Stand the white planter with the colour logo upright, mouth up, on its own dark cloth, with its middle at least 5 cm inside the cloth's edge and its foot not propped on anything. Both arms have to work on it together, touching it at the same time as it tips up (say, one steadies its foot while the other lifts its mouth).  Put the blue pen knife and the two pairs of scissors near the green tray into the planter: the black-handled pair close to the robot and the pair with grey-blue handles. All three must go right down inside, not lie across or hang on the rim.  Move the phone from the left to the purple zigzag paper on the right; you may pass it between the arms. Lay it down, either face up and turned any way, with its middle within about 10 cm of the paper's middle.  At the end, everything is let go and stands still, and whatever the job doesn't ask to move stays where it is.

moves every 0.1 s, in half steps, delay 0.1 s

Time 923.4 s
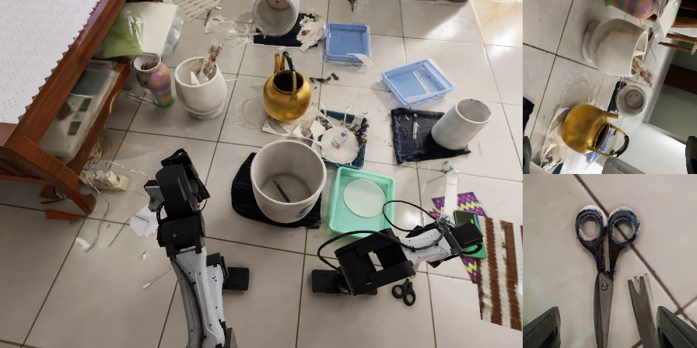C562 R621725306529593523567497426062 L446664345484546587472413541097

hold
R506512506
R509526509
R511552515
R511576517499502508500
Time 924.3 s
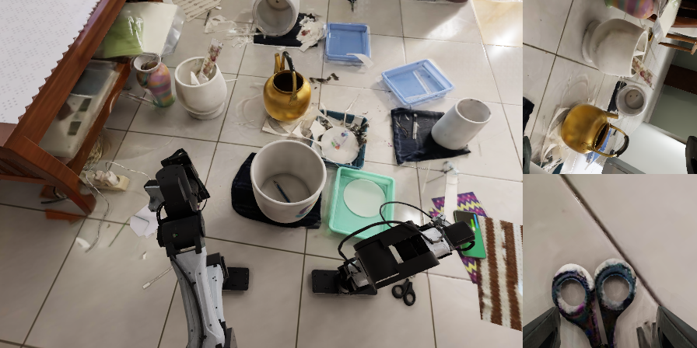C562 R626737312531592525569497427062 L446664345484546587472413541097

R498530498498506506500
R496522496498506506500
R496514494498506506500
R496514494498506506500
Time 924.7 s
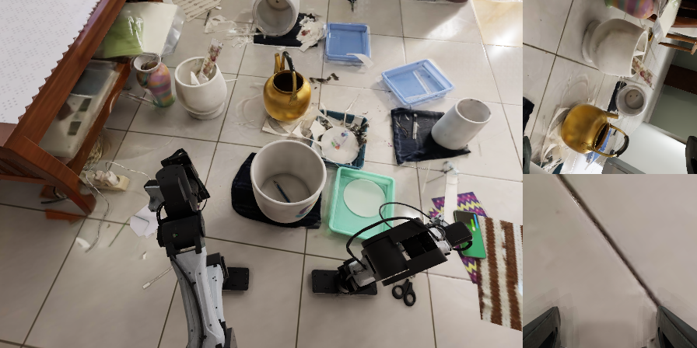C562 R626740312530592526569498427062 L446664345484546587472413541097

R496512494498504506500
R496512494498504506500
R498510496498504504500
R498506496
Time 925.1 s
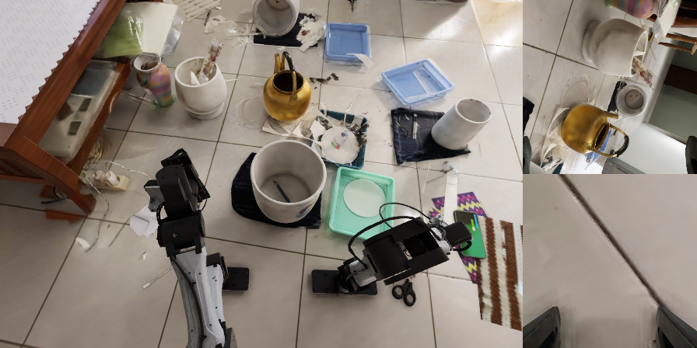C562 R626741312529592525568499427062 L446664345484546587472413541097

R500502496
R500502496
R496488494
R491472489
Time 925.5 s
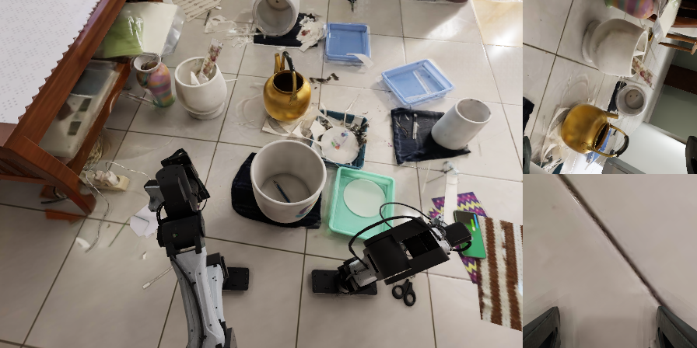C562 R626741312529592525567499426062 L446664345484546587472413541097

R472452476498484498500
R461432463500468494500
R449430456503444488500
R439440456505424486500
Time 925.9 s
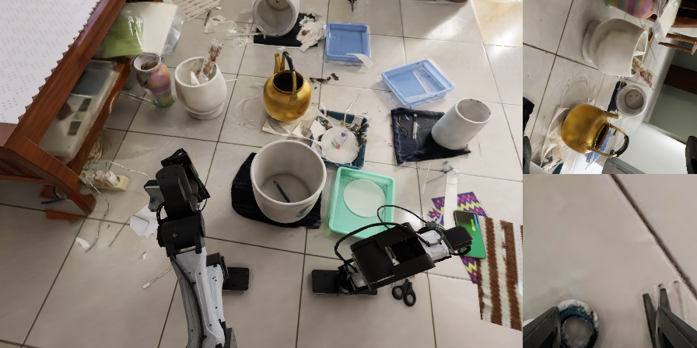C562 R616734305521595523573500432062 L446664345484546587472413541097

R442454466507420486500
R448464474507422486500
R465472487509436487500
R480476495509450485500
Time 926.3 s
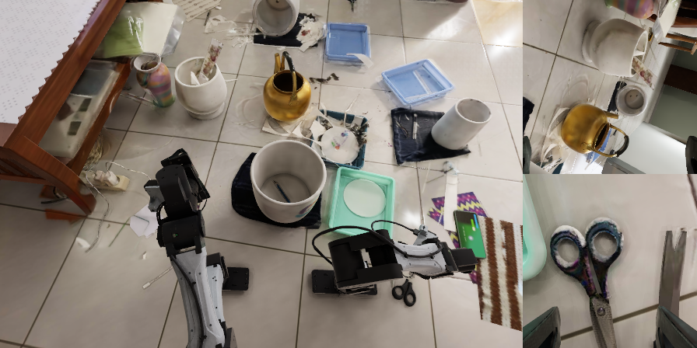C562 R607730298512595529589503455062 L446664345484546587472413541097

R496478504507466484500
R504480506507478488500
R506482506507488490500
R508484507507492492500
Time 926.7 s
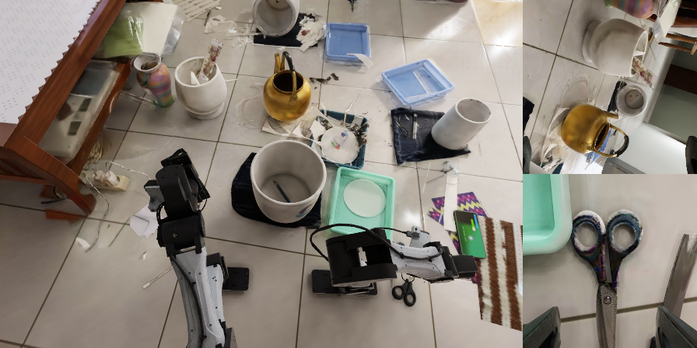C562 R604729297510594532595500470062 L446664345484546587472413541097

R508484505507496492500
R508484505507496492500
R508484505505498492500
R508488505502498494500
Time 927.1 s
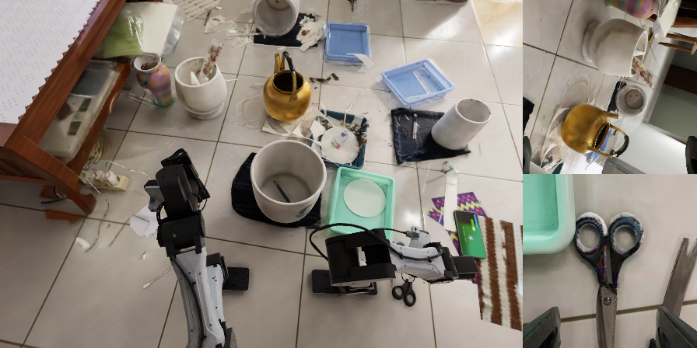C562 R604729297511593534596499471062 L446664345484546587472413541097

R508490503
R506494500
hold
hold
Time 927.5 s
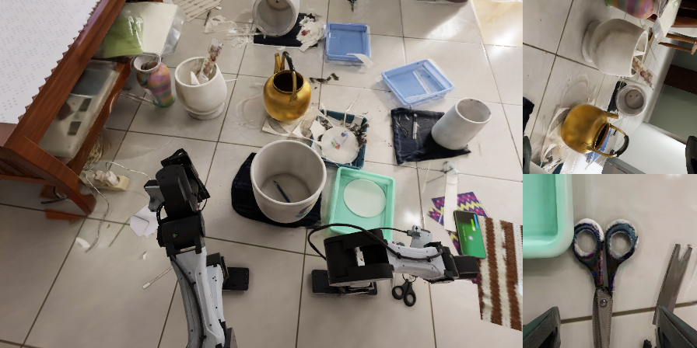C562 R605727298513593535596497472062 L446664345484546587472413541097

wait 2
R498514502
R494526504
R489546509
R479566513500500506500
R477570516499500510500
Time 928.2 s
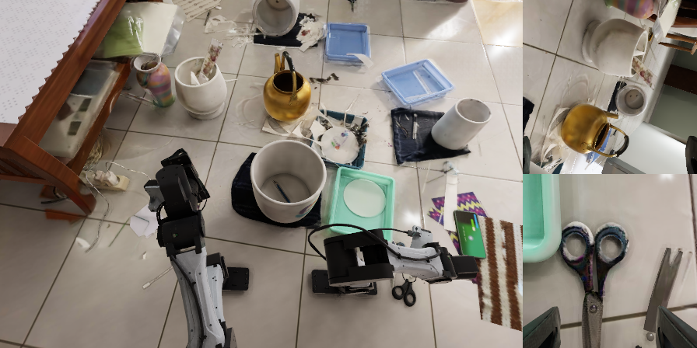C562 R607729298517592535596493472062 L446664345484546587472413541097

R477568516499502514500
R479558515499504512500
R477552512499504512500
R475540506497504512500
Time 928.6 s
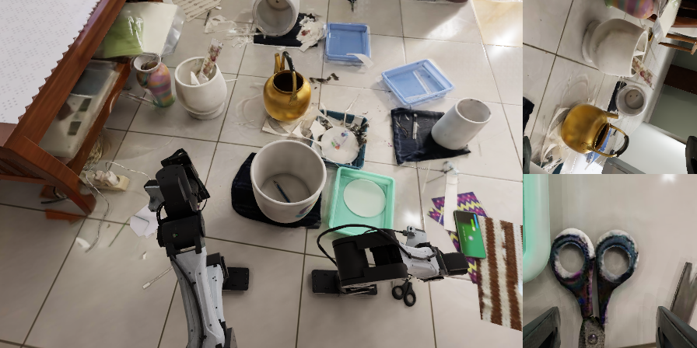C562 R608737301516592536596494473062 L446664345484546587472413541097

R476530502497502512500
R478524500497502510500
R480522499497502508500
R480522501497502508500
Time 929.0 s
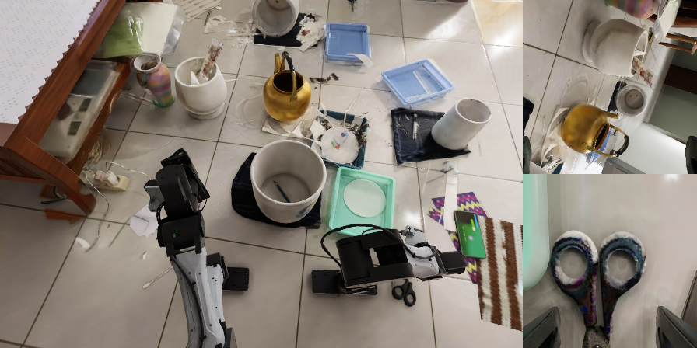C562 R607739302515592536596496472062 L446664345484546587472413541097

R480520501497502508500
R482516499498502506500
R490510497
R496506498
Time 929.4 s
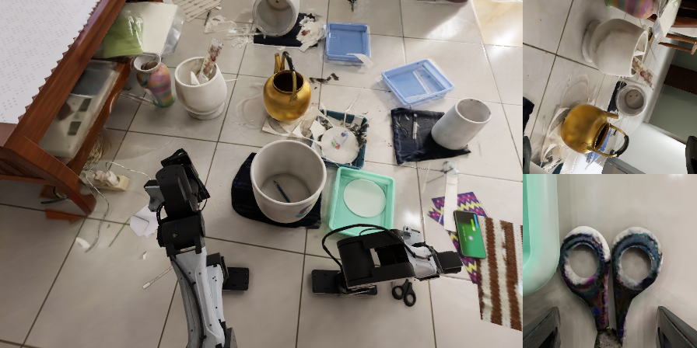C562 R605741302512593536596498472062 L446664345484546587472413541097

R498504498
R496504498
R496502498
R496500498
R496500498498498500460
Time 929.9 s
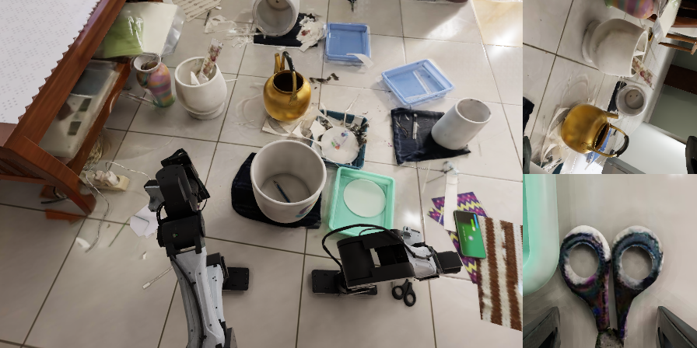C562 R605741302512593536596498471062 L446664345484546587472413541097

R498500498498498500460
R500498496498500498460
R500498496498500498474
R500498496498500498475
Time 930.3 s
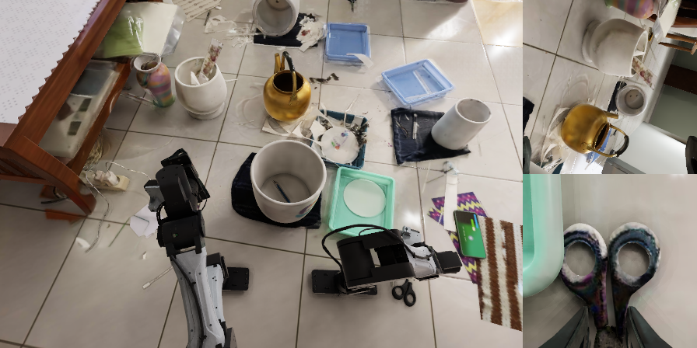C562 R605741302512593536596499471026 L446664345484546587472413541097

R502498496498500498475
R500498498
hold
hold
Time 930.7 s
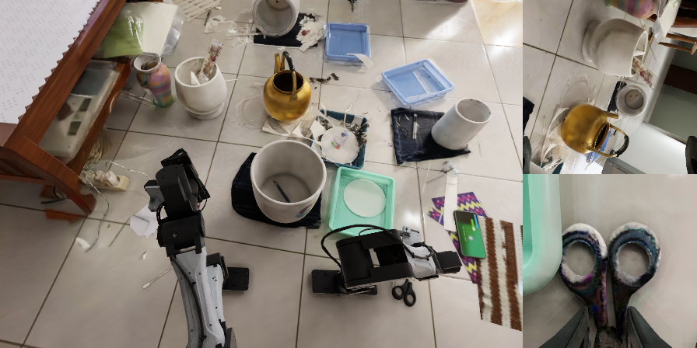C562 R605741302512593535596498471026 L446664345484546587472413541097

hold
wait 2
R508488497
R519476493
R539464483
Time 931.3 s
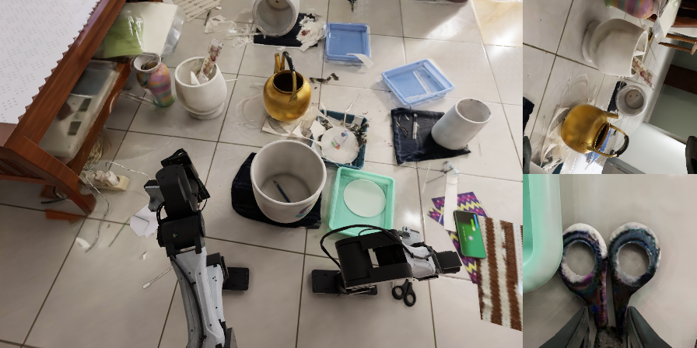C562 R604740301510593535596500471026 L446664345484546587472413541097

R562456472
R557422482500496494490
R544390497500494494490
R542374551499490492490
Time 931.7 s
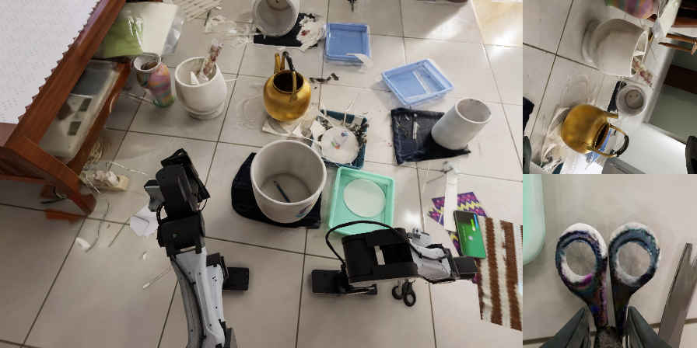C562 R608733298507594533596503471026 L446664345484546587472413541097

R547370598497490488490
R524378638495492492490
R501388650494502498490
R473398650496508500490
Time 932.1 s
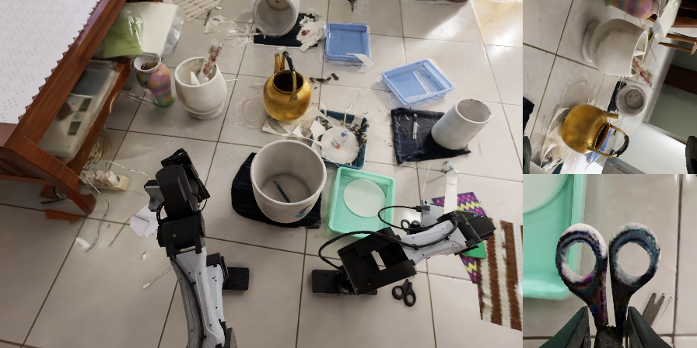C562 R609710318506595531599498487025 L446664345484546587472413541097

R457402647498512500490
R434402636502514498490
R418402630504516498490
R396408611508514499490
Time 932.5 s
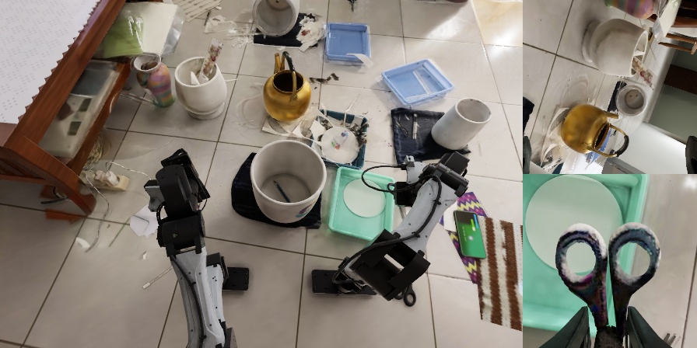C562 R598697339504595529600498492025 L446664345484546587472413541097

R382412602510510499490
R368420583510504503490
R360428576510498503490
R353442564506488502490
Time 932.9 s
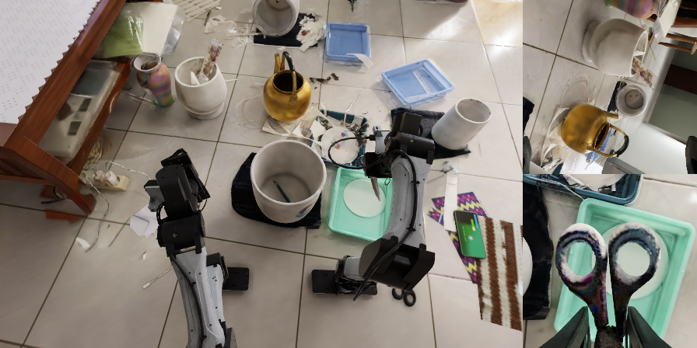C562 R574684354502595533600498500025 L446664345484546587472413541097

R350450555504482502490
R347464539502472502490
R346472529502464500490
R343480507500458500490
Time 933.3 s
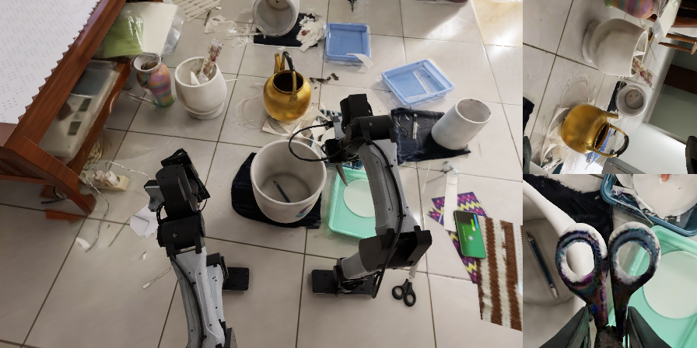C562 R546677360494595532598499520025 L446664345484546587472413541097

R342486495500456500490
R363518486500460500490
R383548486502466500490
R428596497500482498490
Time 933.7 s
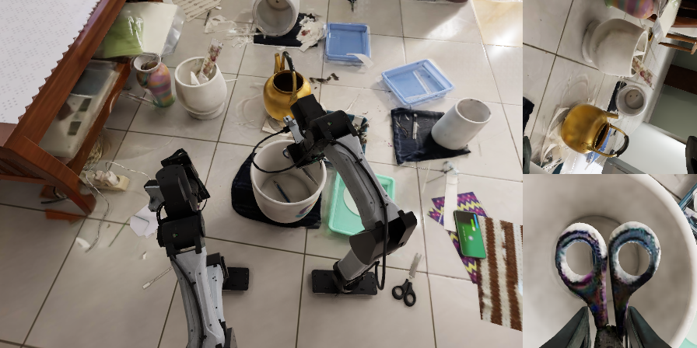C562 R520678358486595528589500546025 L446664345484546587472413541097

R464632499496492498490
R492636503
R500622500
R498608502
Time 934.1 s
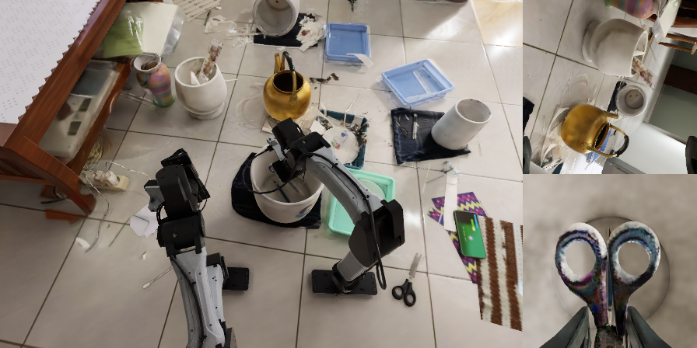C562 R513701358485596525585500552025 L446664345484546587472413541097

R498602502
R498588504
R498578502
R498574504
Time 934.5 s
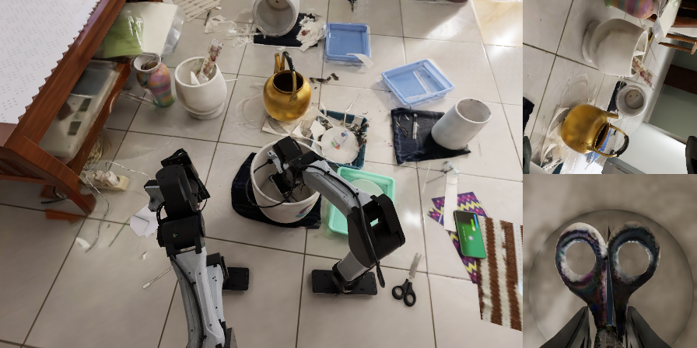C562 R512719358484595527585500552025 L446664345484546587472413541097

R498576502
R498566502
R500554502
R498534502
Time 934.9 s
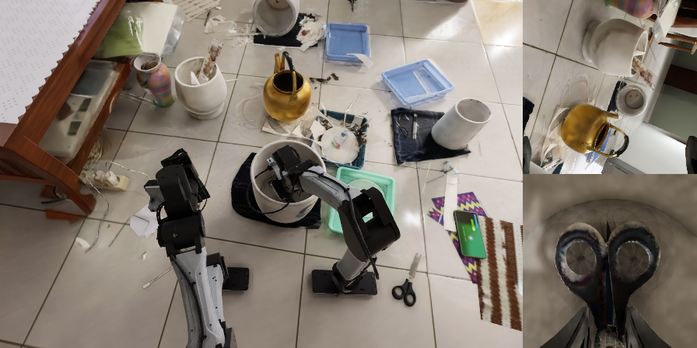C562 R512729358484595527585500552025 L446664345484546587472413541097

R498520502
R498512504
R496510506
R496510506
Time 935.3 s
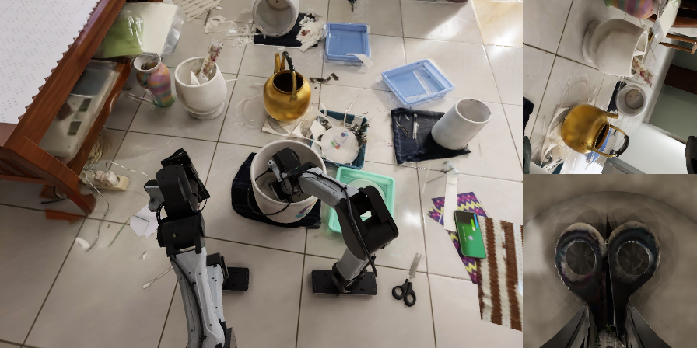C562 R513731358484595526585500552025 L446664345484546587472413541097

R498508502
R498502502
hold
hold
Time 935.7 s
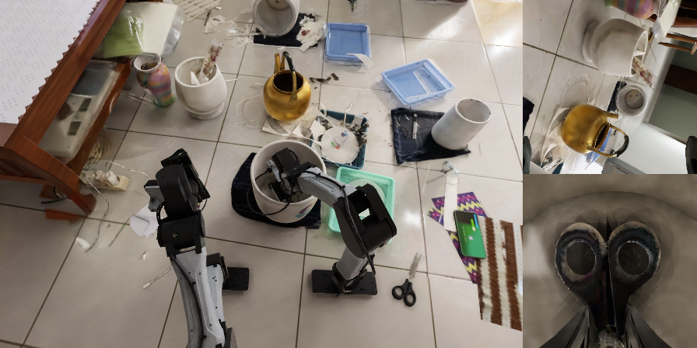C562 R512732358485595526586500552025 L446664345484546587472413541097

hold
hold
R500500502502500500518
R500498502502500500518
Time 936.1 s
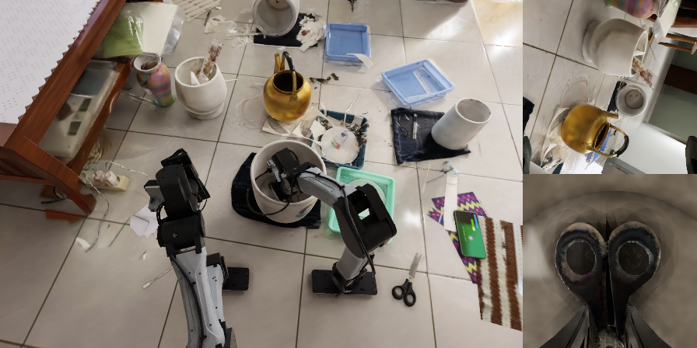C562 R512732358485595526586499552026 L446664345484546587472413541097

R500500500500500500515
hold
hold
hold
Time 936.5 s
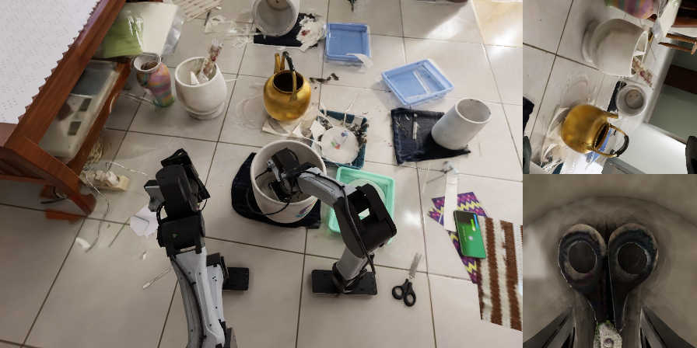C562 R512732359485595527586499551042 L446664345484546587472413541097

R502482498
R502464496
R500410500
R493352514510500505500
R486300523517500509500
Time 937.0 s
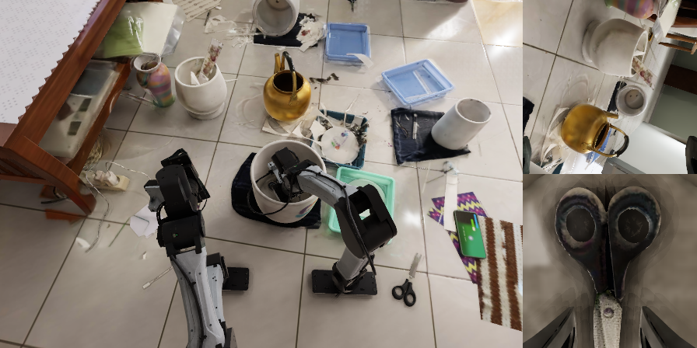C562 R515729354489598519586499552042 L446664345484546587472413541097

R486278523519500511500
R493282518517502509500
R499292514515502509500
R534330523515514509500
